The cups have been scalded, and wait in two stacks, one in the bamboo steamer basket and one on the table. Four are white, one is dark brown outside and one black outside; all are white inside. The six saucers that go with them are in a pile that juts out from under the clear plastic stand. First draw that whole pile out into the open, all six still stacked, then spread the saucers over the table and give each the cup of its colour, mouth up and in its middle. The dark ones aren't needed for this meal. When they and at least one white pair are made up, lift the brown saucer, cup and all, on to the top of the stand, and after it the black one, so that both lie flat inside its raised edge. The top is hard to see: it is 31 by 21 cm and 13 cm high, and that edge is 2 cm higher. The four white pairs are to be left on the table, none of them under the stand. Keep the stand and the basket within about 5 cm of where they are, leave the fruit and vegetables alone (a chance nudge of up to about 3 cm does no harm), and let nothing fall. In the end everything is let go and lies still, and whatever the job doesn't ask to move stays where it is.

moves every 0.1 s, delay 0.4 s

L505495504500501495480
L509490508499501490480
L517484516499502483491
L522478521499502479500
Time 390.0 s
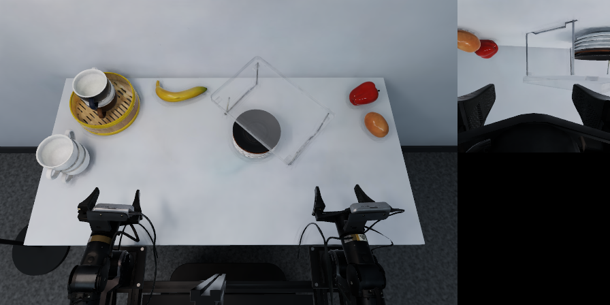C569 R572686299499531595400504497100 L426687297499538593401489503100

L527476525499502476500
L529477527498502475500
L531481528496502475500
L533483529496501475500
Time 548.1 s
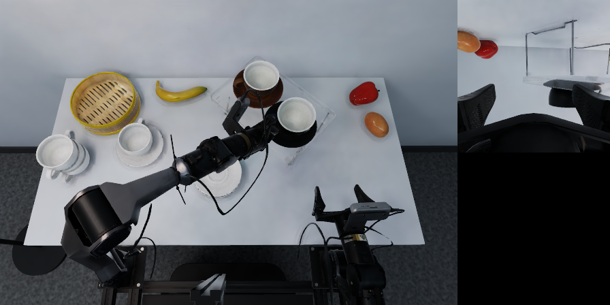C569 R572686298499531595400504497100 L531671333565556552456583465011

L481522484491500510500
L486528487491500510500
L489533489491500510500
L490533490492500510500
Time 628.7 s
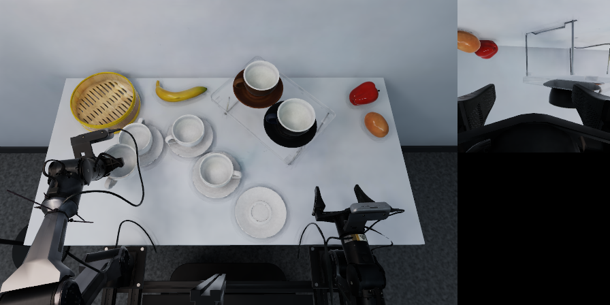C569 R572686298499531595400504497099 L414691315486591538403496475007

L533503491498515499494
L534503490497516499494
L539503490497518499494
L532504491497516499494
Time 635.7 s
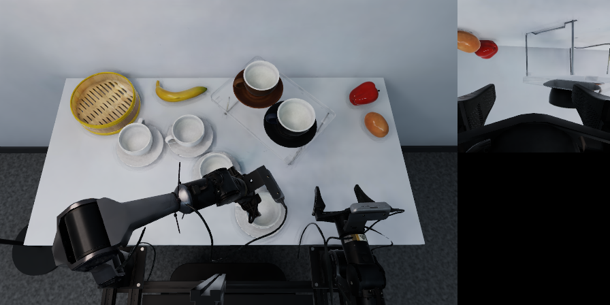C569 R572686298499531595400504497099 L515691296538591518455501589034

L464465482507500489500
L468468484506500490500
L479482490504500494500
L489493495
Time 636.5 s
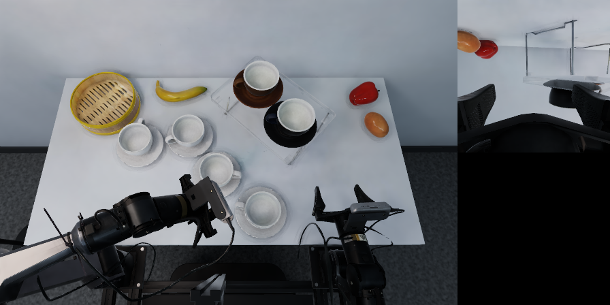C569 R572686298499531595400504497099 L494669285557577528455501589034

hold
hold
hold
hold
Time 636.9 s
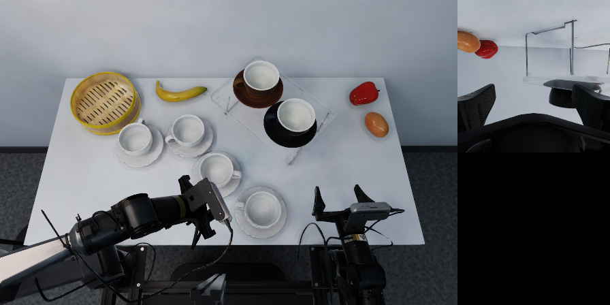C569 R572686298499531595400504497099 L494669285557577528455500590034

hold
hold
hold
hold
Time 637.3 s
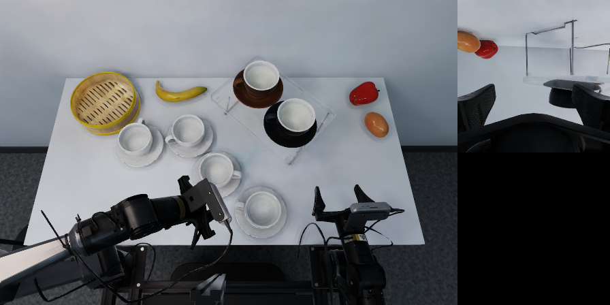C569 R572686298499531595400504497099 L494669285557577528455500590034

hold
hold
hold
hold
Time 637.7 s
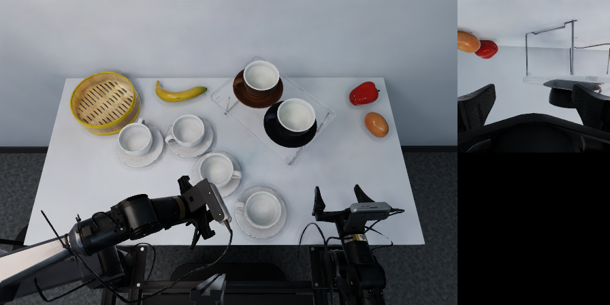C569 R572686298499531595400504497099 L494669285557577528455500590034

hold
hold
hold
hold
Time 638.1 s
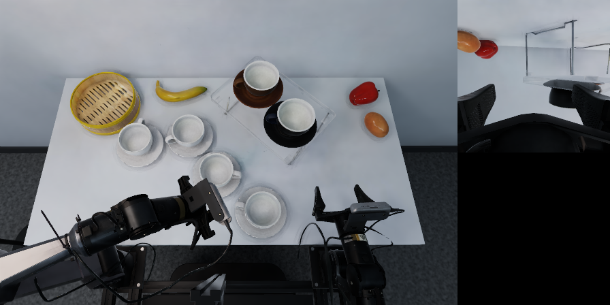C569 R572686298499531595400504497099 L494669285557577528455500590034

done
